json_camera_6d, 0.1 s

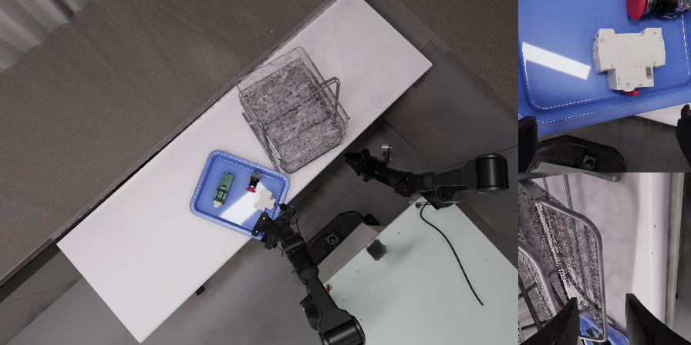R 322 -53 1225, -69 -42 58, 27 60 75, 32. L 52 163 1167, -18 -20 96, 50 -86 -9, 100. Camera 1288, 0 -14 -99
{"right": {"position": [0.322, -0.053, 1.225], "rotation": [0.667, -0.680, 0.304, 0.269, 0.601, 0.752], "gripper": 0.032}, "left": {"position": [0.052, 0.163, 1.167], "rotation": [-0.846, -0.470, -0.252, 0.503, -0.860, -0.086], "gripper": 0.100}}

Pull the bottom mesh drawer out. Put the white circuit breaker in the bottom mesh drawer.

{"right": {"position": [0.314, -0.060, 1.229], "rotation": [0.666, -0.684, 0.298, 0.275, 0.596, 0.754], "gripper": 0.031}, "left": {"position": [0.048, 0.156, 1.175], "rotation": [-0.847, -0.469, -0.248, 0.497, -0.866, -0.059], "gripper": 0.100}}
